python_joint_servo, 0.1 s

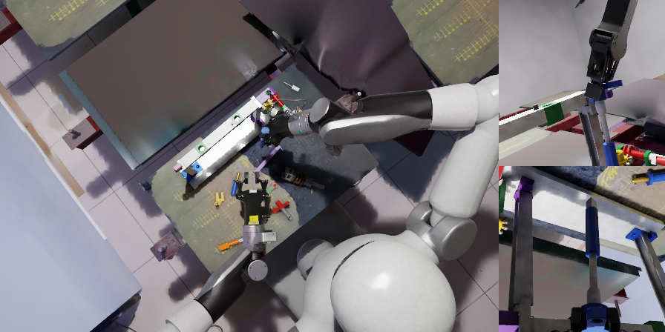R joints 132 47 -120 -108 -30 -47 29, 439 -82 220, 34 37 -86, -53 83 15, 21. L joints -70 51 125 -124 -34 -20 57, 374 20 130, 79 -62 4, -59 -77 -23, 23. Camera 329 67 1302, 6 -5 -100, -63 -77 0
right.servo_j([2.300, 0.818, -2.096, -1.879, -0.528, -0.823, 0.505])
right.gripper.move(0.021)
left.servo_j([-1.228, 0.884, 2.181, -2.169, -0.600, -0.348, 0.991])
left.gripper.move(0.023)

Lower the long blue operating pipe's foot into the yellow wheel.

right.servo_j([2.277, 0.850, -2.058, -1.834, -0.769, -0.951, 0.368])
right.gripper.move(0.000)
